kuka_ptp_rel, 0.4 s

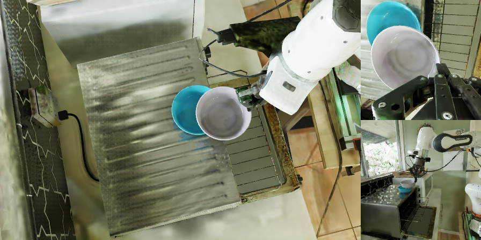R joints 49 -24 -17 -118 -14 110 -63, 460 215 359, 26 5 -97, -96 -13 -26, 3. Camera 636 445 1153, -3 -26 -96, -99 12 0

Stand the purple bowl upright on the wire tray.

PTP_REL {A1 1.71, A2 -3.48, A3 5.73, A4 -11.17, A5 0.03, A6 5.10, A7 9.11}
GRIP(0.2)
